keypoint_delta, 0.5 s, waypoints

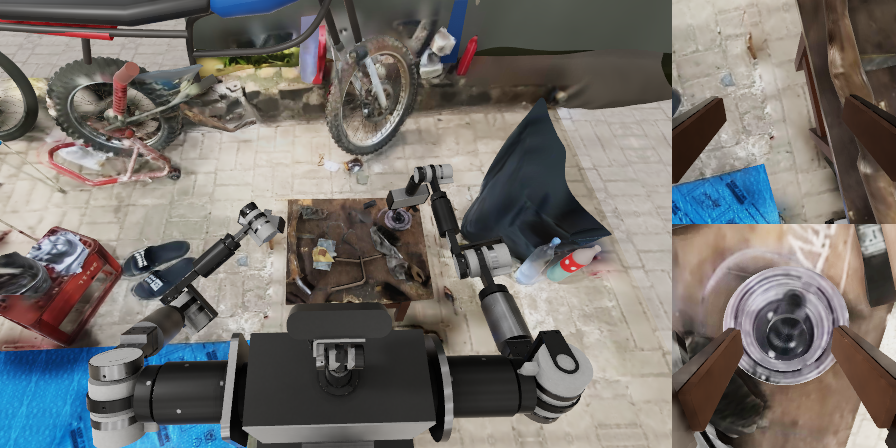R 271 1315 923, -4 98 20, 97 0 23, 50. L -228 1272 806, 7 93 37, 98 0 -18, 70. Camera 1388, 1 84 55, 100 -1 0

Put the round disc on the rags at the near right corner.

R500537497494499507503498509 L500500500496500501505500499
